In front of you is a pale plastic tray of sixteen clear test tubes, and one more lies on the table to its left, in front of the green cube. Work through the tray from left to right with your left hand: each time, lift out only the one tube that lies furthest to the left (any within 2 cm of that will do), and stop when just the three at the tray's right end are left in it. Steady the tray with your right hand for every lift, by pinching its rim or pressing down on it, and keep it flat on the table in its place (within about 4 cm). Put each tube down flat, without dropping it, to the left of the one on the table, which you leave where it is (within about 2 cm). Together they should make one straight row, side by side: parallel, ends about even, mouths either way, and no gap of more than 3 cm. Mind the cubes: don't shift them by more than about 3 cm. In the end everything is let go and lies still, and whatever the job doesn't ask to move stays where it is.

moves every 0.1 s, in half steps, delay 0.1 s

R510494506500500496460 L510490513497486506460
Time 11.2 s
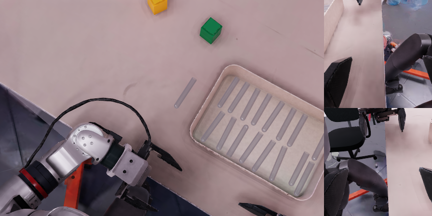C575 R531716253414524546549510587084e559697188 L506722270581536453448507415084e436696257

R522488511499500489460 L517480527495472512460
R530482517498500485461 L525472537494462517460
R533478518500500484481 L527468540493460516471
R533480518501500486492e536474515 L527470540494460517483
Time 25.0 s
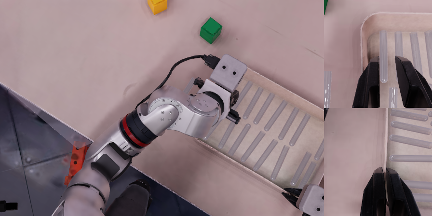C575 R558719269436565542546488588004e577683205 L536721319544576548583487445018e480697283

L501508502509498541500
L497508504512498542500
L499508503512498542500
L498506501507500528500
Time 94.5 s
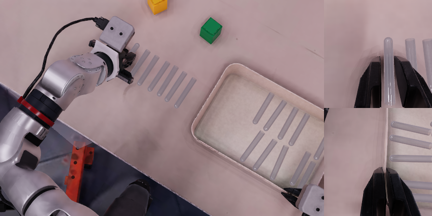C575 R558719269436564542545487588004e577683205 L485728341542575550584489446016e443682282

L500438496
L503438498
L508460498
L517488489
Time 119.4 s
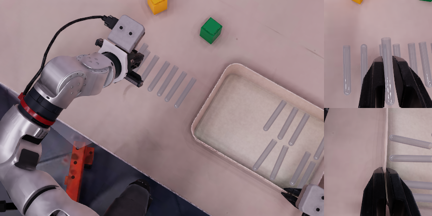C575 R558719269436564542545487588004e577683205 L489719337544576548582488444011e443682283

L460508527
L464502527
L460502531
L471500523
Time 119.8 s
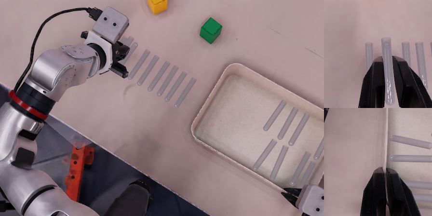C575 R558719269436564542545487588004e577683205 L482721342543577548583487445011e442679283

L474500519
L477498517
L477498517501496502490
L479498516
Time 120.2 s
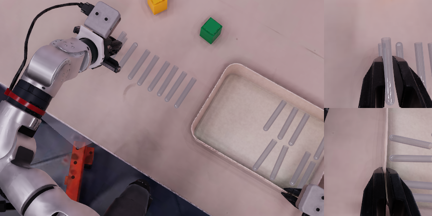C575 R558719269436564542545487588004e577683205 L479721344543577548583487445011e442678283

L482498512
L480498513
L481496515
L484496513
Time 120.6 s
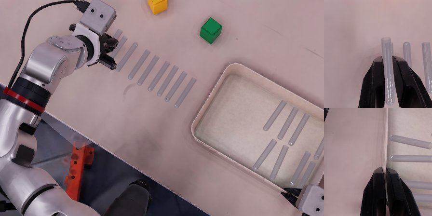C575 R558719269436564542545487588004e577683205 L476722346543577547583487446011e443678284

L489496509
L492496507
L494494506
L493494504
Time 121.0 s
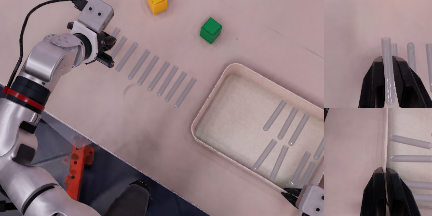C575 R558719269436564542545487588004e577683205 L476722347542577548583487446011e443677284

L493494504
L496494505
L496494505
L496494505
L496494505
L496494505
L496494505
L497496504
L497498502
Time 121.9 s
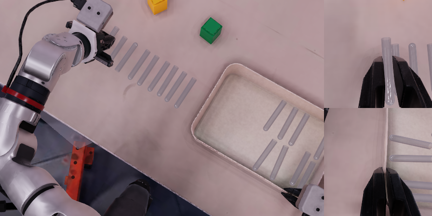C575 R558719269436564542545487588004e577683205 L475722347542577548584488447011e443677284

hold
hold
hold
hold
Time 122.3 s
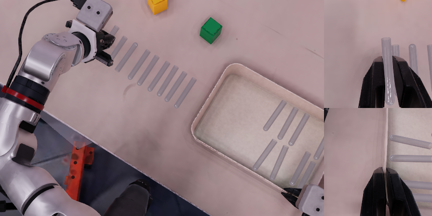C575 R558719269436564542545487588004e577683205 L475721347542577548584488446011e443677284

L492506502
L488512502
L488524502
L495536498
L503538496
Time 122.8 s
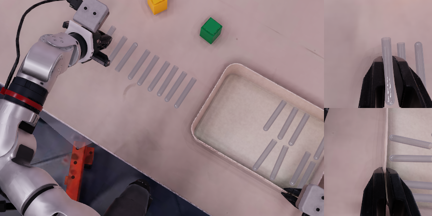C575 R558719269436564542545487588004e577683205 L473723348542576549584488447011e443678284

L504536495
L503528496
L502520499
L501514497
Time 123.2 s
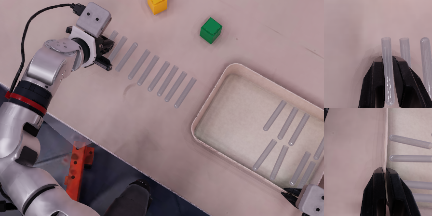C575 R558719269436564542545487588004e577683205 L474728347542576549584488447011e443680284

L501512497
L502510495498500501514
L502510495497500502505
L501510493
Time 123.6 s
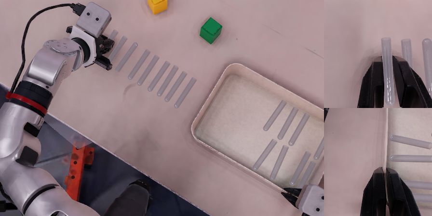C575 R558719269436564542545487588004e577683205 L474728348542576550584488447015e444680284

L501512493
L502510492
L502510492
L502510492
L502474495
L503440496
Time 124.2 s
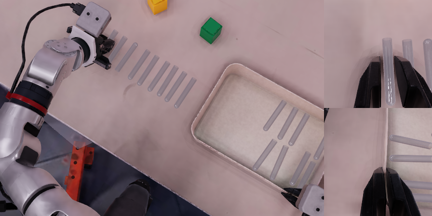C575 R558719269436564542545487588004e577683205 L473728348541576550584489447016e443680284

L503440498
L510458501
L521484493
L531486490
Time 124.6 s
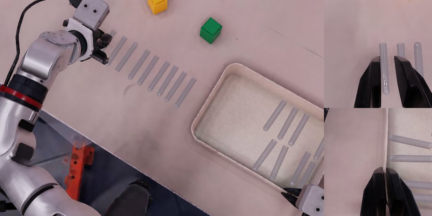C575 R558719269436564542545487588004e577683205 L473721348540578548584490447016e443676285

L556486478501504497508
L571490467499504498508
L574492464497504499505
L574488464
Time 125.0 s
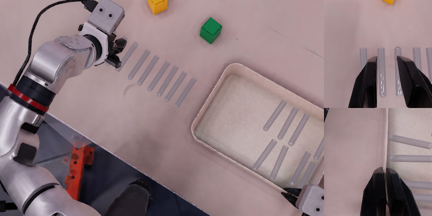C575 R558719269436564542545487588004e577683205 L480719345540578549584490446023e443677285

L576484464499504498500
L575484465
L575484465499506498500
L578486463
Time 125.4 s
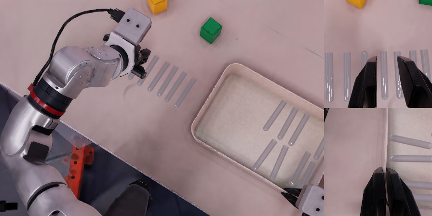C575 R558719269436564542545487588004e577683205 L493718338540578547583490446023e448682286

L575488465
L574488464497504499500
L575486463
L574490461497506502500
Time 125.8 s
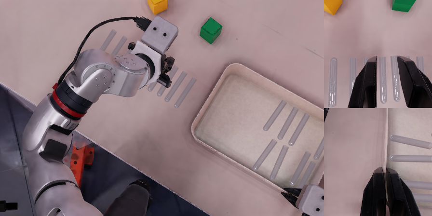C575 R558719269436564542545487588004e577683205 L505716333541579547583490445023e456686288

L573492459497506502500
L576490460498506501500
L573494462497506499500
L574494464e565516498
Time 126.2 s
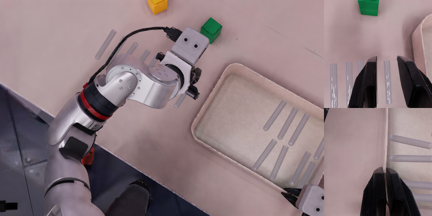C575 R558719269436564542545487588004e577683205 L518715327541579545582490443023e465688290

L577496462498504501500e572516494
L574496464
L566498470499502503500
L573504466
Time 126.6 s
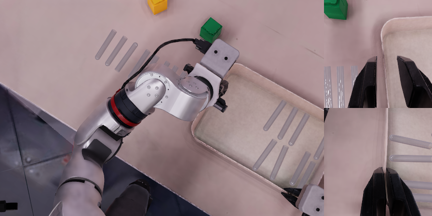C575 R558719269436564542545487588004e577683205 L530714321542580542581489442023e476691289

L573506466
L571512467501504502500
L571514467
L570514466501506502500e560498476
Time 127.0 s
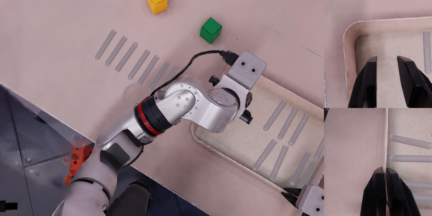C575 R558719269436564542545487588004e577683205 L541716316542581541580488442023e485691287

L546508476e542500481
L537504484
L536500487
L544500480
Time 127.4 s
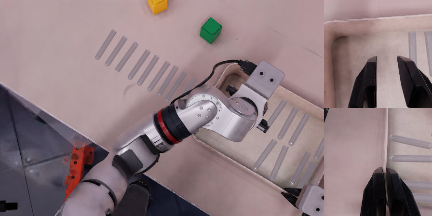C575 R558719269436564542545487588004e577683205 L548719313540582540580489442023e491691284

L538500481
L531498485
L530498483503506501500
L530496483502506499500
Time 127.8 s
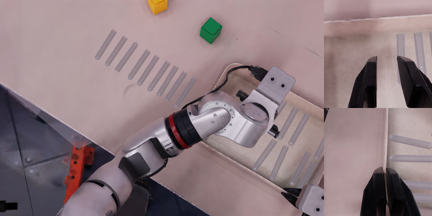C575 R558719269436564542545487588004e577683205 L553720311540582540581489442023e495690283

L528496484502506499500
L523494485503506498500
L523494487504504500500
L526494485503506498500
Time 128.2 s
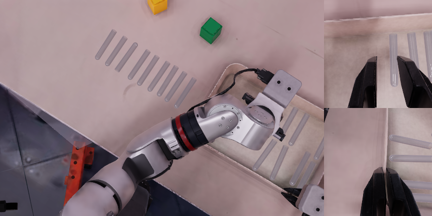C575 R558719269436564542545487588004e577683205 L555721309540583539580489441023e497689282

L523494487503504498500
L518492488503506498500
L515488490503506498500
L513490490503506498500
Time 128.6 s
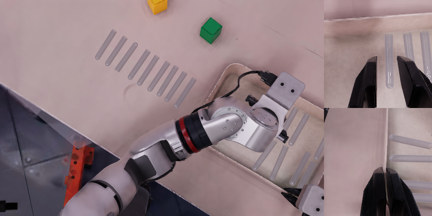C575 R558719269436564542545487588004e577683205 L557722309540583539580489441023e498688282

L513488490503506498500
L513490490503506498500
L513490490504506500500
L513490490504504500500
L511490491503504498500
L513488490503506498500
L515488490503506498500
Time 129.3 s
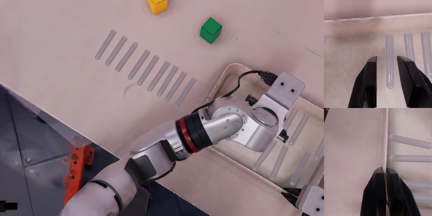C575 R558719269436564542545487588004e577683205 L556722309540583539580489441023e498688282

L515488490503506498500
L515488490503506498500
L515490490503506498500
L512494489503504498500
L510500490503502498500
L510510490
L514518488505504497500
L514520488505504497500
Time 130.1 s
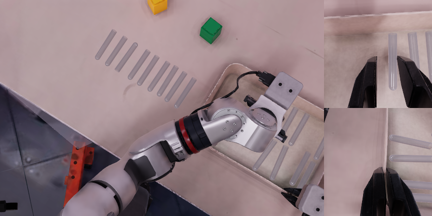C575 R558719269436564542545487588004e577683205 L556724309539583540581489443023e498689281

L511522491503504498500
L509520491
L512512489502506499500
L508512486501506502500
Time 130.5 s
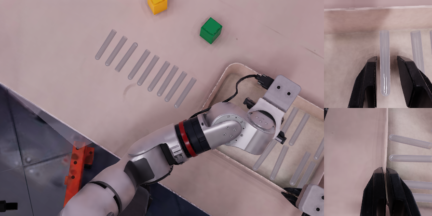C575 R558719269436564542546487588004e577683205 L557727309541582541581488443023e497690281

L506512485501506502500
L503512485499506503477
L505512484499506503477
L505510481497506504488
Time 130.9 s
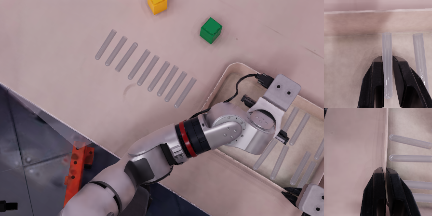C575 R558719269436564543546487588004e577683205 L557727310541581543582489443012e497690281

L505510481499506503489
L504510482499506503489
L504510482499506503489
L502474483499506503490
L500436484499506503490
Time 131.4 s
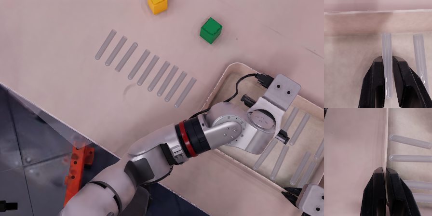C575 R558719269436564542546487588004e577683205 L557727310540581543582489443011e497690281

L505436484498508501490
L514448488500508496490
L499472494501506497490
L487476501503506496490
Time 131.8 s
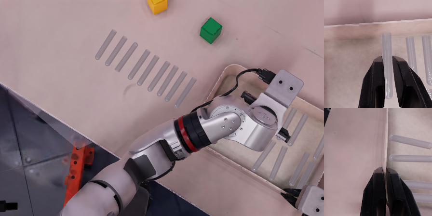C575 R558719268436564541545488589004e577683205 L555720310538583541582490443011e497689282

L465474511503506496490
L450476514501506497490
L449472515501506497490
L449472515502506495490
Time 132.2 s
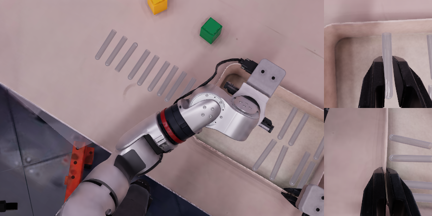C575 R558719269436564542545487588004e577683205 L546718314537583542582491444011e491690284

L445474517502506495490
L446476518502506495490
L448480518500506496490
L444484519501506497490
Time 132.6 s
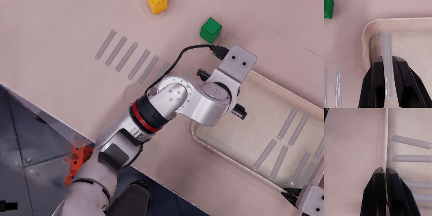C575 R558719269436564542545487588004e577683205 L534715320537583542583491445011e482691287

L446488518501506497490
L446492518500506496490
L444496519500506496490
L445496521500504496490
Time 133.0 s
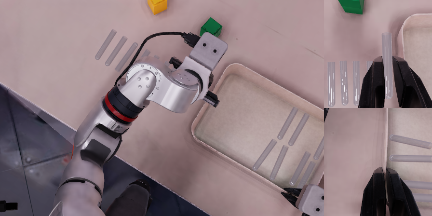C575 R558719269436564542545487588004e577683205 L521715325537583542583491445011e473691289

L445498524503504496490
L440500529e439478502
L439502530e437474503
L440504529
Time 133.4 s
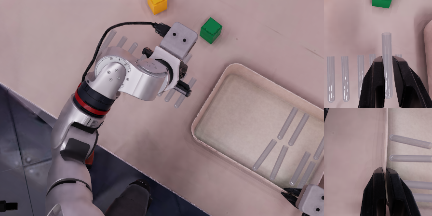C575 R558719269436564542545487588004e577683205 L511716329539582541583489445011e465689289

L446508523
L440506529502500499490
L438504532
L437506535e452458492
